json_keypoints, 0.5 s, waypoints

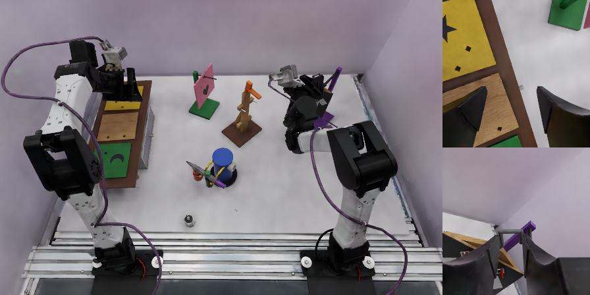R 516 -280 232, 90 -35 25, -42 -57 71, 29. L 482 330 194, 62 -31 -72, -23 -95 20, 64. Camera -133 7 827, 54 2 -84, 1 -100 -3
{"right": {"points": [407.5, -237.4, 201.9, 526.0, -265.6, 214.5, 505.8, -293.5, 248.7]}, "left": {"points": [407.3, 366.4, 280.1, 472.1, 289.5, 202.3, 491.7, 369.6, 185.1]}}

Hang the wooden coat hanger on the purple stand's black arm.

{"right": {"points": [375.2, -230.3, 198.2, 494.7, -262.9, 204.2, 466.8, -297.7, 247.6]}, "left": {"points": [375.2, 464.4, 266.4, 447.4, 405.6, 179.9, 444.6, 487.4, 162.4]}}
